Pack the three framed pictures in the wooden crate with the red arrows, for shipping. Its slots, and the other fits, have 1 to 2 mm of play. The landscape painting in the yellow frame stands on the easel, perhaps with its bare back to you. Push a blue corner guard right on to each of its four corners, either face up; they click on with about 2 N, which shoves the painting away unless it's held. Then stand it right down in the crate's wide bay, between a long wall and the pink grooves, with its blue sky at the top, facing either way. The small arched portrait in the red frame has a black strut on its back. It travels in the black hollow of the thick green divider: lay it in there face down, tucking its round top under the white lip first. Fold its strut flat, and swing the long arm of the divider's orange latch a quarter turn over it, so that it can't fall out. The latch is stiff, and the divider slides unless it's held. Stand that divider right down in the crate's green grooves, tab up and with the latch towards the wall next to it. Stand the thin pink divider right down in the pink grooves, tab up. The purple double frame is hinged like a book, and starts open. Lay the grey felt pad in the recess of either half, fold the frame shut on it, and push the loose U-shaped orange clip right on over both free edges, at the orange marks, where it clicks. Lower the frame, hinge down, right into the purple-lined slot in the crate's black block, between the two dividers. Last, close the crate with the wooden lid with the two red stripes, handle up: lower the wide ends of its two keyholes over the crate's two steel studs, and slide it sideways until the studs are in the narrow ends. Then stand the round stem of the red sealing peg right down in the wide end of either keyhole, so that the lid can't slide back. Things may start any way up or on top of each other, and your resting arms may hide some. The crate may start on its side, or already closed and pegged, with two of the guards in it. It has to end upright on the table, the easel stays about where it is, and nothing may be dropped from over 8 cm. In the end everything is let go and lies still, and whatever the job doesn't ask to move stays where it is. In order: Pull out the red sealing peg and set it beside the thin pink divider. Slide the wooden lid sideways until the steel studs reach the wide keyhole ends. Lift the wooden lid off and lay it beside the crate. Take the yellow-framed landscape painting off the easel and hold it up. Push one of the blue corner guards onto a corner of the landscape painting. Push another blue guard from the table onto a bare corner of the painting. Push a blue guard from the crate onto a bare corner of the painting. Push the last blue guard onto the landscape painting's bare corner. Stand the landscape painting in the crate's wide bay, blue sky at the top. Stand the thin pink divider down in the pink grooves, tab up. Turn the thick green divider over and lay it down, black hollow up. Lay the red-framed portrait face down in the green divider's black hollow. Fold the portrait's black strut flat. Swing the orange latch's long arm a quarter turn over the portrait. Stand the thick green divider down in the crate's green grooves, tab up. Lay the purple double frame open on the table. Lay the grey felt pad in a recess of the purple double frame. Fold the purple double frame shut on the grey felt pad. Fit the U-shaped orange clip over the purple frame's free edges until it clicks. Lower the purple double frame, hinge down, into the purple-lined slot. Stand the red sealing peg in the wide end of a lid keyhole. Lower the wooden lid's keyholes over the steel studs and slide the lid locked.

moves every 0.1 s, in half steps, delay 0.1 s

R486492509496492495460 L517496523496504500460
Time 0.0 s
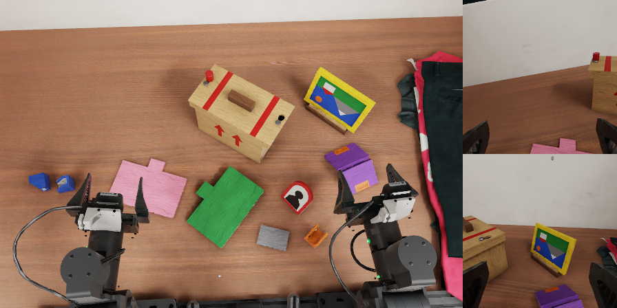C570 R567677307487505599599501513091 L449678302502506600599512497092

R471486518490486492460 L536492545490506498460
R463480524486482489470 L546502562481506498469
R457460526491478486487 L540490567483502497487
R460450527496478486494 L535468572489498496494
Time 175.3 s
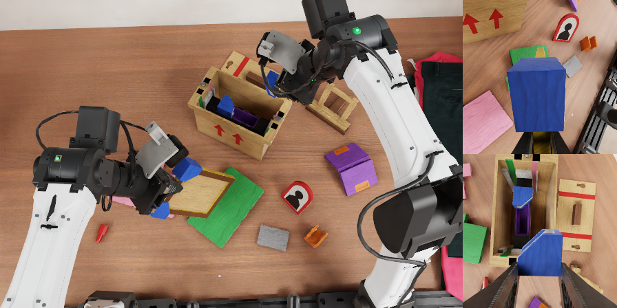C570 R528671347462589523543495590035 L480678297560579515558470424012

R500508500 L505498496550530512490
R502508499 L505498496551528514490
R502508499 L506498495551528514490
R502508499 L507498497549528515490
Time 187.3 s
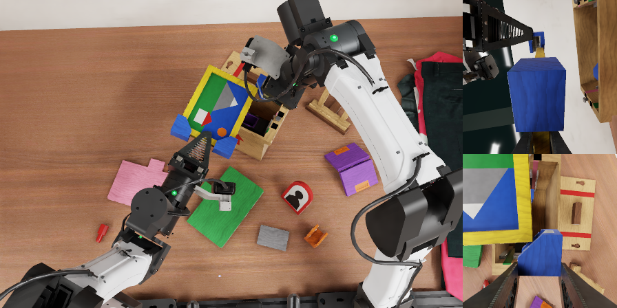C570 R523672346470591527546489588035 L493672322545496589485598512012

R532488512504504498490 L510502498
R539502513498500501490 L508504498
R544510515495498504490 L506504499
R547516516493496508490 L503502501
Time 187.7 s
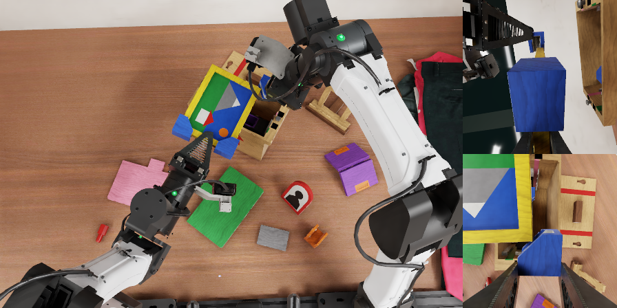C570 R525672345467591525546492589035 L494672322547495588485598513012

R545520517494496505490
R540518519
R536520521 L497496503
R529520520500502491490 L495496504
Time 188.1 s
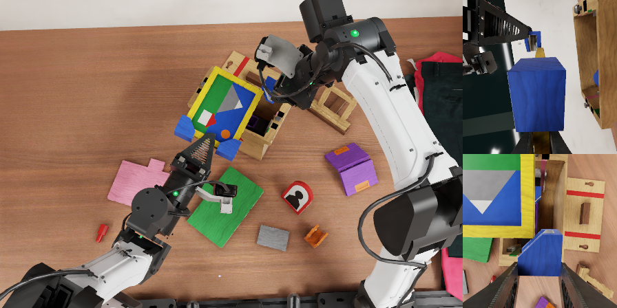C570 R527672345460590520543499590035 L495673322548496587485598512012

R522520519502502490490 L495496504
R516518519502502490490 L495496504
R510518517503500492490 L495496504
R506518517505500491490 L495496504
R504518518505500491490 L497496503
R507518515502500490490 L499498503
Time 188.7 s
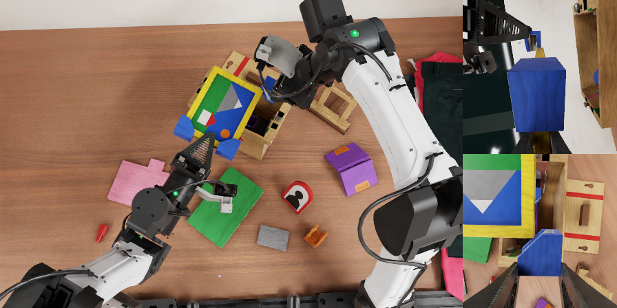C570 R526672345460589521542498591035 L495673322548496588485598512012

R510518513500500491490 L500498500
R510518513500502491490 L500498500
R510518513501502493490
R512518512501502493490
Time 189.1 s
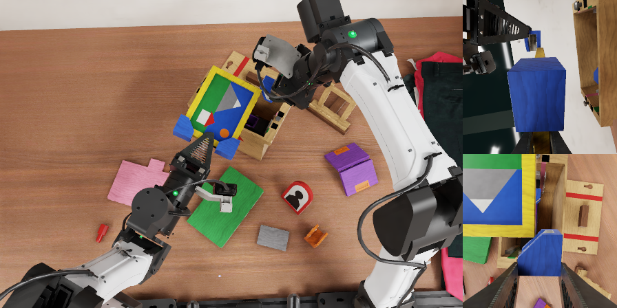C570 R526672345461590521542497591035 L494673322547497588485598512012

R512518512499502494490
R512518512499502494490
R510516513499500494490
R510514511499500494490
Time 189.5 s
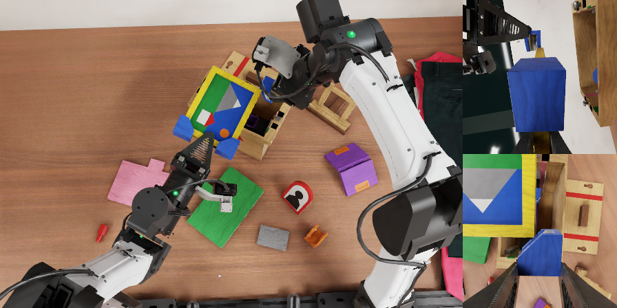C570 R526673345461590520541497591035 L494673322547497588484598512012

R511508510
R512498508
R513492509505504497490
R512492508504504498490
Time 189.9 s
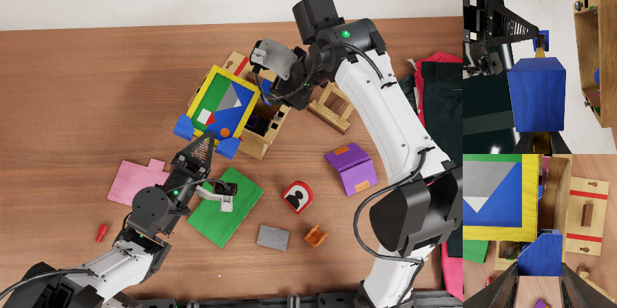C570 R525675345462591519540498592035 L495673322547496588485598512012

R512494508503504497490
R510492507
R507492506
R504494505
R503496503
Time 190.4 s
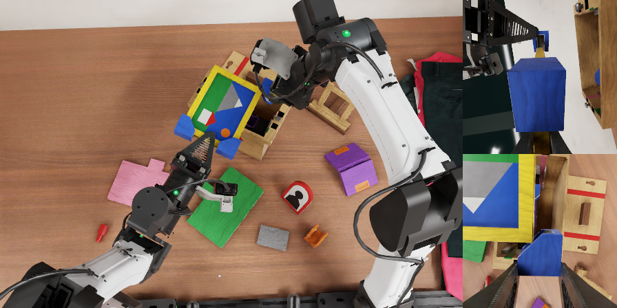C570 R526675346463591520541497591035 L495672322548496588485598513012

R503496501
R503496501
hold
hold
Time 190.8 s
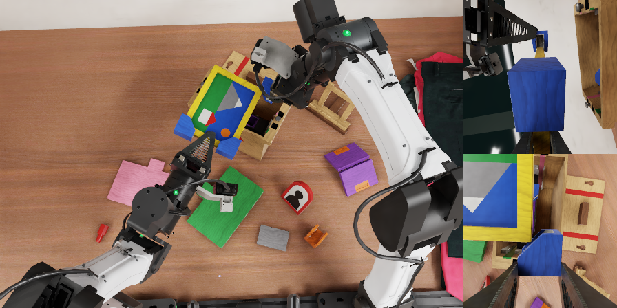C570 R526674346464591520541496591035 L495672322548496588485598513012

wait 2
R500490504503500503490
R498480510506500504490
R494482507505502502490
R491486504 L499502498
R477496493 L505502497500502500490
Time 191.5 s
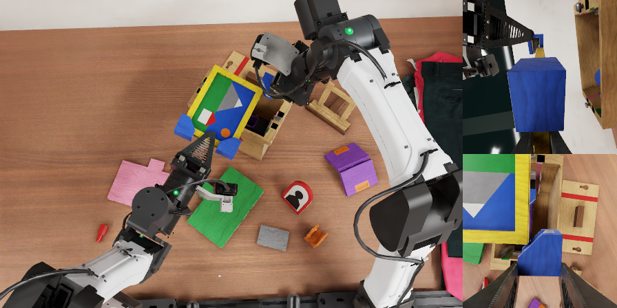C570 R526672347463590523541494591035 L495672322548496588485598513012

R465496487501500502490 L509502496500504500490
R459498484 L509504496
R453498480497498503490 L509506496
R446504470494496505490 L515506493498508501490
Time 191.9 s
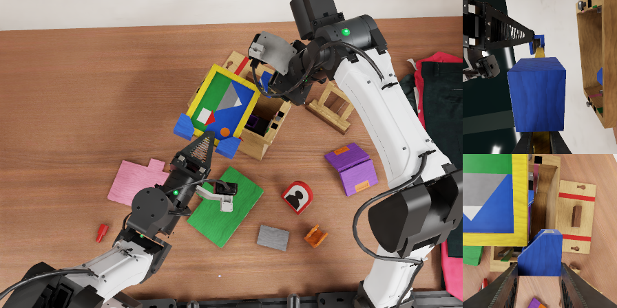C570 R525672347465591525543492590035 L495672322547495588485598513012

R438508462491492509490 L518506492498510501490
R438508461490490511490 L520504491498512501490
R438506461489486514490 L524504489498512501490
R434504458488484517490 L526504490498514501490
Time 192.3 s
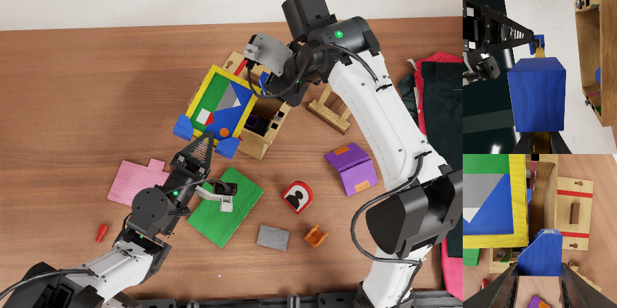C570 R524672347469591526545490589035 L494672322546496588485598513012

R442506461490486516490 L523502492498512501490
R448506464489488514490 L516502492498510501490
R452508467489488514490 L513502494498508501490
R458510471490490511490 L509502496498506501490
R463510473490492511490 L506502499500504500490
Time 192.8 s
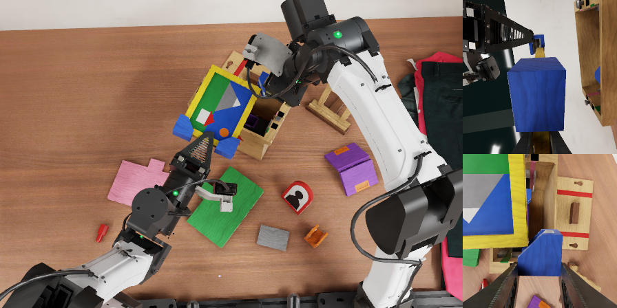C570 R524672347469591526545490589035 L494672322546496589485598513012

R469512475491494509490 L503502501
R469512475491494509490 L503502501500502500490
R469512475491494509490 L504504500
R469512475491492509490 L506504499
R469512477491492509490 L504506500
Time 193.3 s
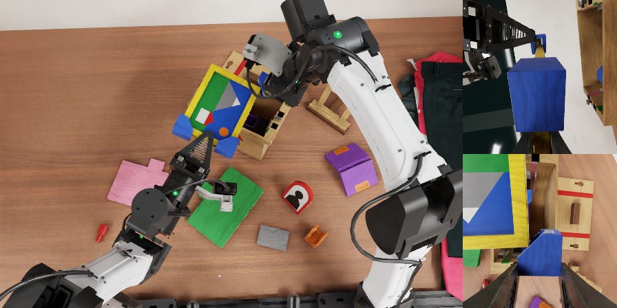C570 R523672347468591525545491589035 L494672322546495589485598514012

R482510484494496505490 L504510500
R490510489 L504508500
R494508492 L504506500
R495502494 L504504500
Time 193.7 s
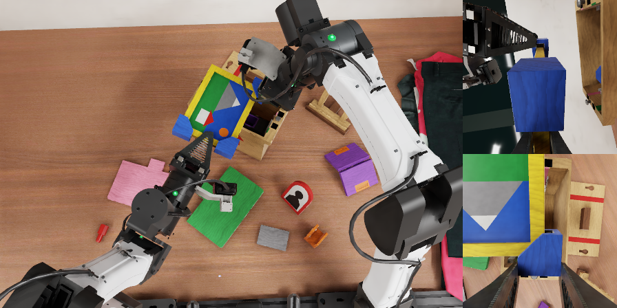C570 R521673345465591522543495590035 L494672322546496589485598513012

R498498496 L504500500
hold
R503496501 L504498498
R503496501
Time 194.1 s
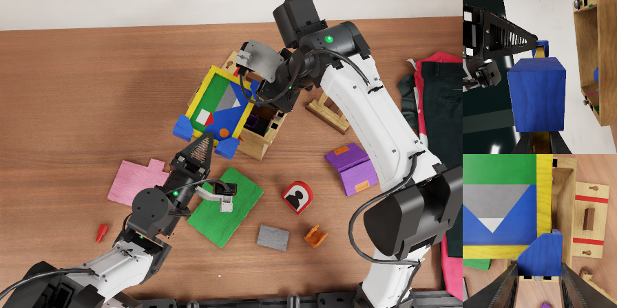C570 R520674344465591521543496590035 L494673322546496589485598512012

R503496501
R503496501
R503496501
R503496501
R503496501
R503496501
R486506489495496504490 L512500497500506500490
R471516476491490509490 L521500493498512501490
R464514475492488510490 L523500492498512501490
R459508477492488510490 L522496490500512500490
R462500480491488515490 L524492489502512499490
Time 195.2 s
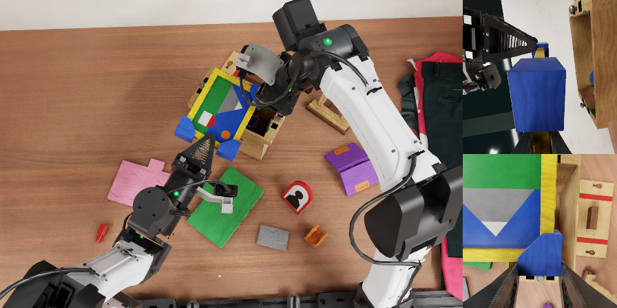C570 R520676343465591520543497590035 L495674322548498588484598511012

R467498482491488519490 L527490487502514499490
R467498482490488522490 L527490487502514499490
R466498483489486523490 L527490487502514499490
R458484480496486515490 L527490487504514498490
R449472480502486508490 L527488487504514498490
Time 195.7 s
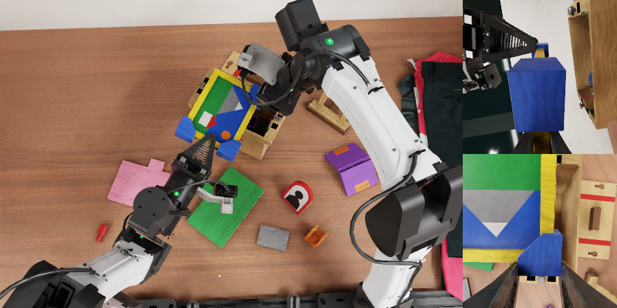C570 R520676343462591518543500590035 L495674322548499588484598511012

R449472480505486502490 L525490488502514499490
R449472480506488499490 L525490488502514499490
R457486483501488506490 L525492488502512499490
R466498485496488511490 L525492488502512499490
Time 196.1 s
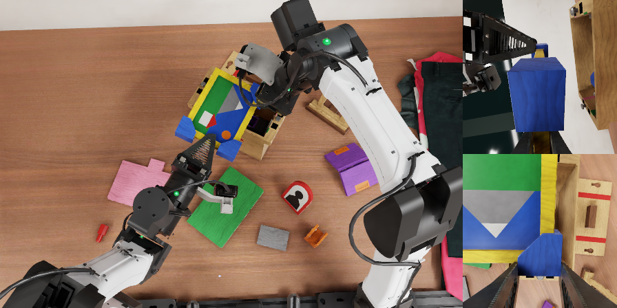C570 R520675343467592520543496590035 L495674322548498587485598511012

R456490485497486517490 L524492489502512499490
R447480485498484521490 L524494491502512499490
R447480485500484520490 L524494489502512499490
R447482485499484518490 L524494489502512499490
R457484489499486516490 L518494492502510499490
R465486492500490513490 L513492494502506499490
R470488496500490513490 L509492496
R475490498501492511490 L505492497503502501490
R478490501501494511490 L502492499
R484492503502494508490 L498492501503500501490
R489494505501496506490 L495490503502498499490
R490494507501496506490 L495490503502496499490
R490494507501496506490 L495490503
R490494507501496506490 L495490503
R490494507501496506490 L495490503
R490494507501496506490 L495490503
R490494507501496506490 L495490503
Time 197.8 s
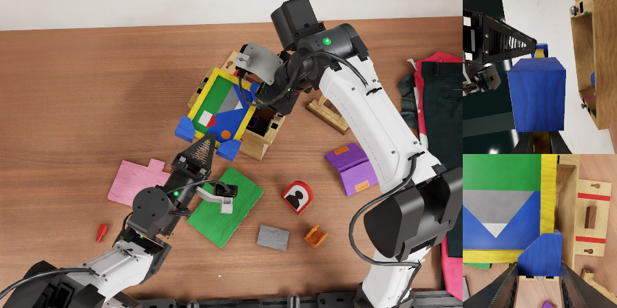C570 R520675343466592520543496590035 L495674322548498588485598511012

R490494507503498505490 L495492504
R494498505 L497494503
R495502504 L499498503
R497504503
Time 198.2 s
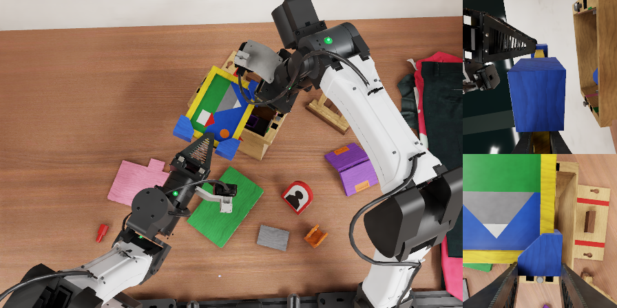C570 R519673344463591521542496591035 L494673322547497588485598512012

R499504503
R499504503
R501504502
R501504502
R501504502
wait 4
R500502500499500498514
R502502499499500498514
R502502499499500498512
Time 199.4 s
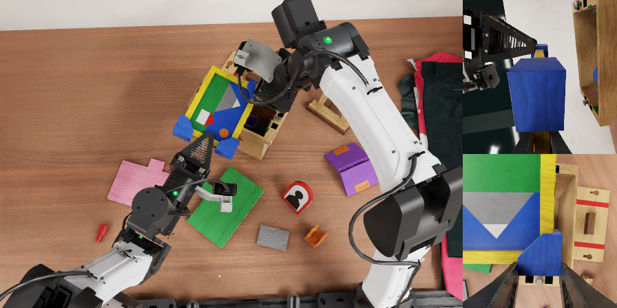C570 R518673344462590521542496591041 L494673322547497588485598511012

R504504500
R506504499
R506504499
R505480502506502499500
R505456502512502501500
R510444498512502501500 L497478503507498497490
R516440492510502502500 L496460506511498495490
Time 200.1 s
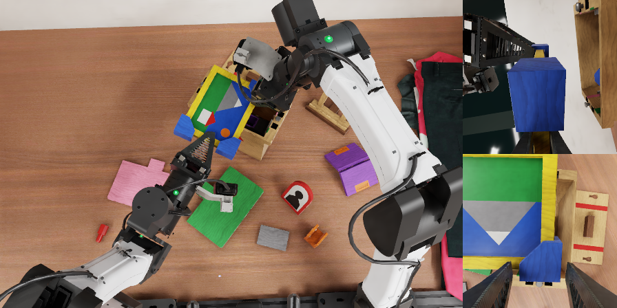C570 R518671344461589522542496591047 L495672322548496588485598513012

R521442488509502500500 L492464502502494504490
R524442485507502501500 L489468494492492512490
R521448488509500500500 L485462483487490524490
R515454493510500502500 L480460481486486531490
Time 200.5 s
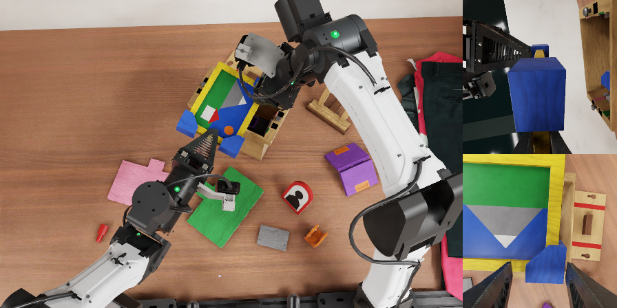C570 R518667343461590522542496591047 L497669321550502587481598508012

R514486496504500500500 L476454480487484535490
R514512496498500496500 L473450484488482536490
R514512496 L471458485487480539490
R514512496 L469462486486480542490
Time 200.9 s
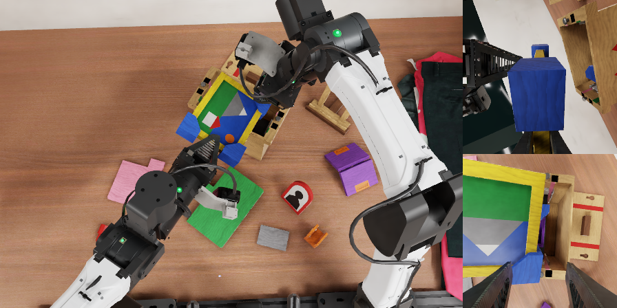C570 R518666343461590522541496591047 L497664316547525585462592494012

R514510496 L466466485484478542490
R514510496 L465466486484478542490
R505498497501500497500 L465468487484478542490
R495488498504500500500 L466476489483478545490
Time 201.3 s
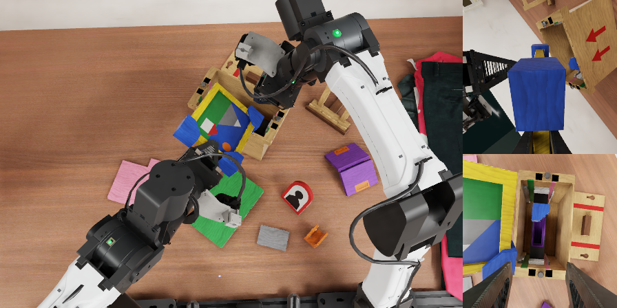C570 R518667343461590522541496591047 L496658310537546581442580481012

R481502507504502500509 L469482490482478546490
R470518516503504501509 L469482490482478546490
R451530527501506502500 L471482494484478541490
R440538537501508502500 L471484496486480537490
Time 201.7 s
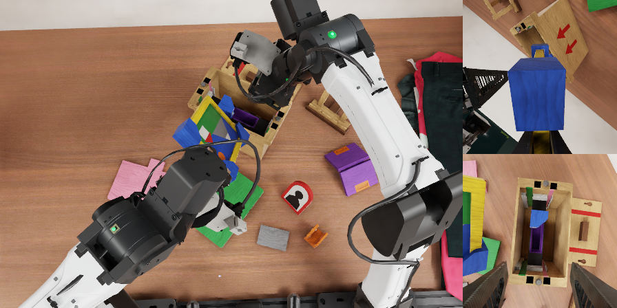C570 R515667345460588524540494591056 L495655305521565573425559469012

R446530540502510504500 L473488499491482533490
R455532536501512502500 L475490498491482533490
R466532531501514502500 L477492498491484533490
R473538528498514501500 L478492499492484530490
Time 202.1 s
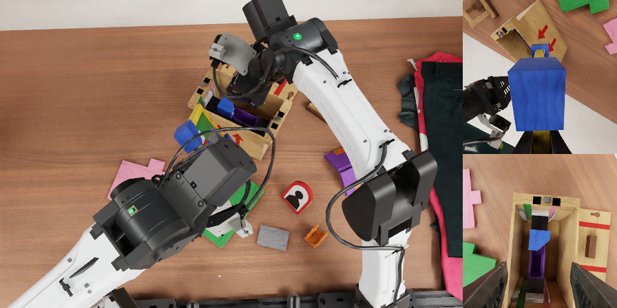C570 R506676350459588523542496591056 L494652302508575566418542462012

R481532520497512499500 L479494503496486524490
R492532512494510496500 L478502504499488522490
R497526508496508495500 L478508504499488522490
R501520506498506496500 L476510505499490522490
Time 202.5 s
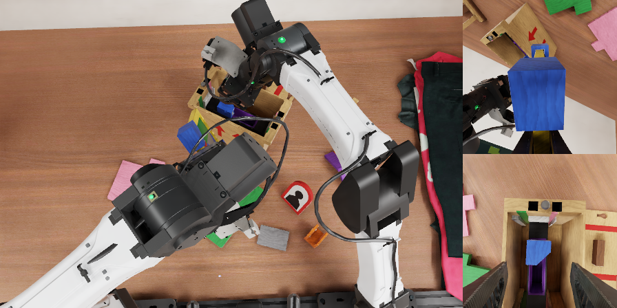C570 R503684352460589521545499589056 L495651301499579561415532457012

R500514504501506497500 L477510506500490520490
R501518502498504496500 L476508505500492520490
R505526497496504495500 L476508505500492520490
R505530496495504494500 L477508506500492520490
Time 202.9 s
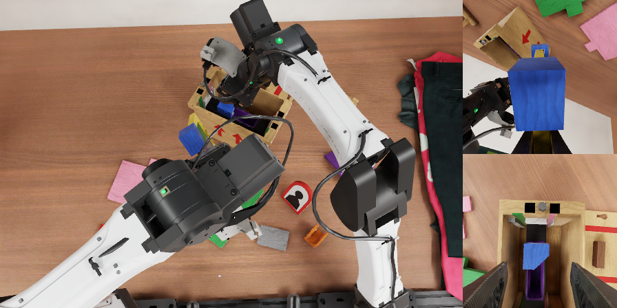C570 R502684353460589522545499589056 L495652300496581559415528456012

R506534495493504494500 L477508506500492520490
R505530496493504494500 L477508506502494519490
R505526496495504494500 L477506506503494516490
R505520497496504495500 L475504507503494516490
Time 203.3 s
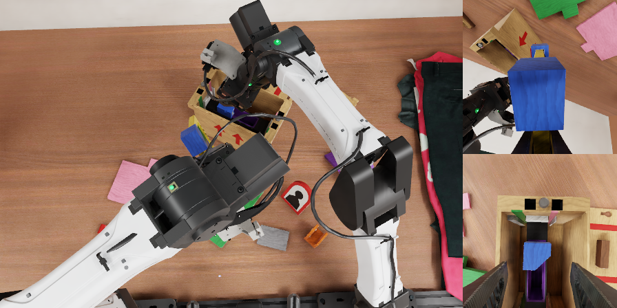C570 R502687353461590520545500589056 L495652300494582557414525455012

R505516497498504496500 L475504507503494516490
R505514496498504496500 L475506507503494516490
R505512496496504495500 L475506507503494516490
R504504498 L479506507504494514490
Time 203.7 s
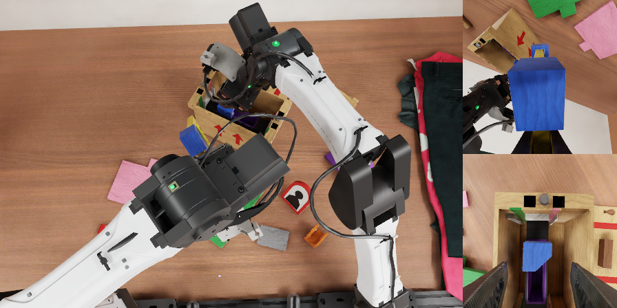C570 R502689353461590519546500589056 L494652300492582557414523455012

L484504508504494509490
L488504503503496505490
L492506502
L495508498
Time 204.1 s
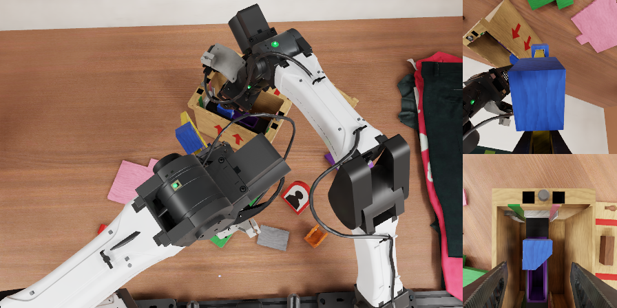C570 R503690352463591519547501588056 L493652301488580559414522454012

R499496503 L497510497
R499494503 L497508497
R499492503 L499504498
R498494501
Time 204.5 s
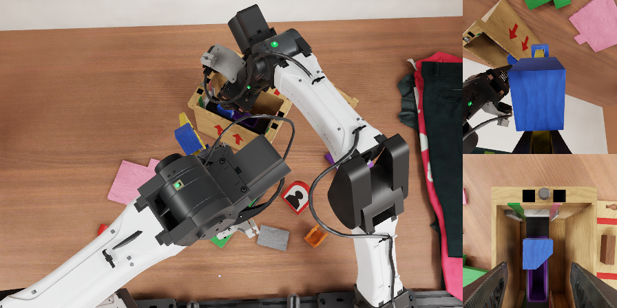C570 R503690352463591519547501588056 L492653301487580559414520454012

R498496501
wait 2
R494514501500502500500
R488528503
R487536501
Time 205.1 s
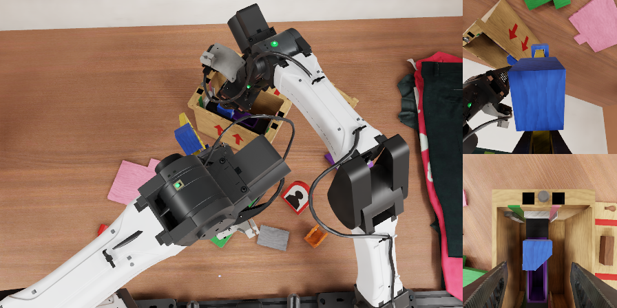C570 R502689353462590520547500588056 L492653301487580559414520454012

R492548497
R497554495494502496500
R498552496494502496500
R499546494493502494500
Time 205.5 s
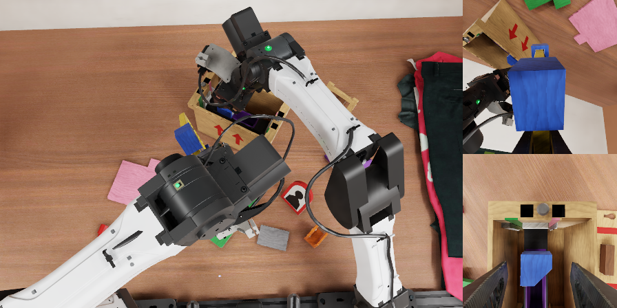C570 R500692354461590522547499588056 L492653301487580559414520454012

R499544494494502496500
R500538496496502495500
R502538495494502496500
R502538495494502496500
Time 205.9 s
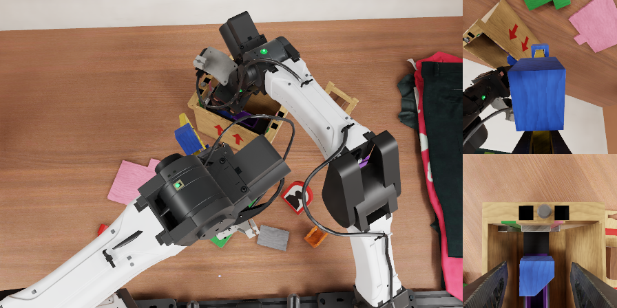C570 R499695354462590522548499588056 L492653301487580559414520454012

R502536495494502496500
R504530494
R504526494
R504524494
